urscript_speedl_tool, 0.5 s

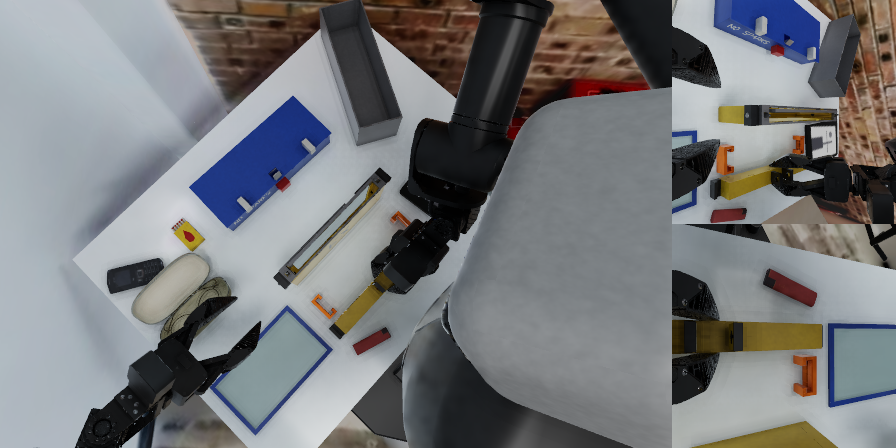R 95 828 48, -35 87 -36, -72 -1 69, 30. L -151 711 -12, 57 56 60, 72 0 -69, 52. Camera 854, 0 98 19, 100 0 0

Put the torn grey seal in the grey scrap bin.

speedl(in_tool([0.001, 0.003, 0.002, -0.01, 0.01, 0.00]), a=5) # right
rq_move(127) # right
speedl(in_tool([0.000, 0.000, 0.000, 0.00, 0.00, 0.00]), a=5) # left
rq_move(112) # left
